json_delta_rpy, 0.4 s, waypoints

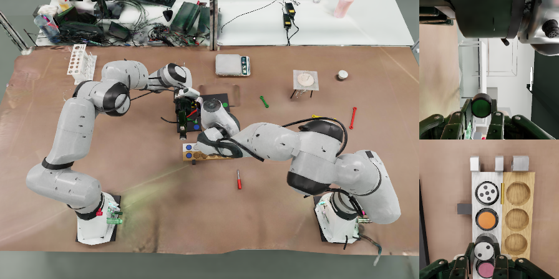R 309 24 41, 3 -1 -100, -100 -8 -3, 29. L 290 151 172, -100 -3 -1, -1 0 100, 29. Camera -300 28 1286, 45 0 -89, 0 -100 0

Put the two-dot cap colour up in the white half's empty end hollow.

{"right": {"position": {"x": -30.5, "y": -1.4, "z": 49.3}, "rotation": {"roll": -8.7, "pitch": -7.5, "yaw": 7.9}, "grip": 0.00}, "left": {"position": {"x": 0.2, "y": -0.1, "z": 0.1}, "grip": 0.00}}
